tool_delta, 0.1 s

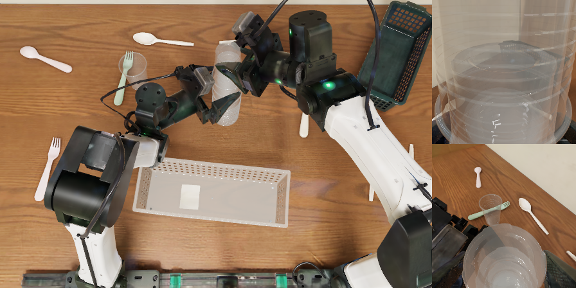R 31 629 397, -77 44 47, 53 1 85, 54. L 30 733 398, 87 1 50, 50 -1 -87, 72. Camera 904, 1 94 33, 100 -1 0

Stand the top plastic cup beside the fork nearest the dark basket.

R512500496499502499499 L500500500500500500499
